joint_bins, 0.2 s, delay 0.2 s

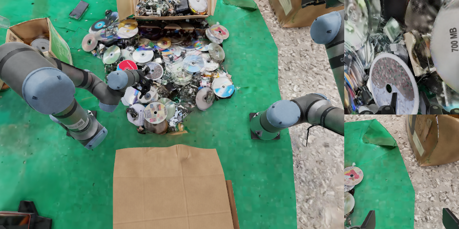R joints -73 -53 -111 -78 81 16, 370 -543 437, 48 -1 -88, -2 -100 0, 88. L joints -128 -95 -155 15 95 -269, 253 142 66, 50 -27 -82, -64 53 -56, 34. Camera -300 -13 1125, 30 1 -95, 2 -100 -1

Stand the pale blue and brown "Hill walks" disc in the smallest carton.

128 128 128 128 128 128 255 128 129 129 126 128 128 1
